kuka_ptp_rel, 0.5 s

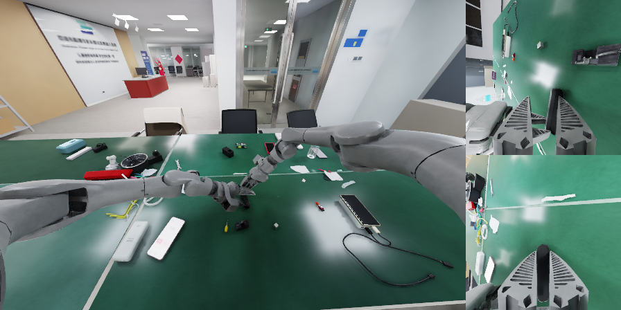R joints 33 -21 -119 -41 127 -59 18, 567 -35 33, -1 55 -83, 18 -82 -55, 30. L joints -6 55 91 -108 30 -10 -21, 486 -54 46, 28 -69 -66, -27 61 -75, 70. Base. Camera 50 27 647, 81 0 -58, -1 -100 -1

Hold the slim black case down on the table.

R: GRIP(24.9)
L: PTP_REL {A1 0.26, A2 -0.75, A3 0.20, A4 0.98, A5 0.29, A6 0.12, A7 0.35}
L: GRIP(69.6)
